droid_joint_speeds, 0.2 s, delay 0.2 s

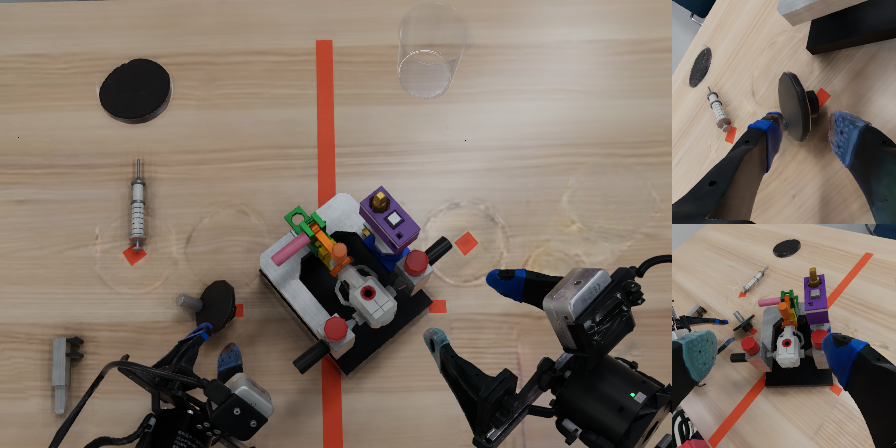R joints 1 83 -49 122 68 2 12, 245 -107 231, 64 67 -37, 62 -74 -27, 69. L joints 20 -14 18 77 34 10 -8, 258 109 45, 87 -25 -42, -48 -62 -63, 29. Camera 129 -4 816, 30 -1 -95, -4 -100 0

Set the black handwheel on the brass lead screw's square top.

[0.00, 0.00, 0.00, 0.00, 0.00, 0.00, 0.00, 0.26, -0.14, 0.05, 0.01, -0.19, 0.00, 0.01, -0.05, 0.70]
